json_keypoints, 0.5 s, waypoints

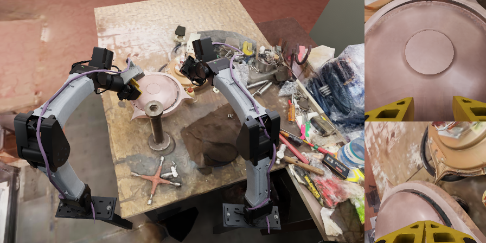R 503 -34 216, 56 45 -70, -14 -78 -61, 0. L 421 149 188, 35 -61 -71, -86 -51 2, 32. Camera -112 -40 874, 50 1 -87, 5 -100 2
{"right": {"points": [435.5, -88.3, 299.3, 503.9, -26.6, 221.6, 501.1, -42.2, 209.4]}, "left": {"points": [378.8, 222.8, 272.8, 398.3, 136.1, 188.2, 442.8, 162.3, 187.3]}}

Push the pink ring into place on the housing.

{"right": {"points": [466.7, -65.1, 268.3, 537.7, -17.8, 183.3, 529.1, -31.1, 171.1]}, "left": {"points": [378.8, 222.8, 272.8, 398.1, 136.0, 188.2, 443.1, 162.5, 187.3]}}
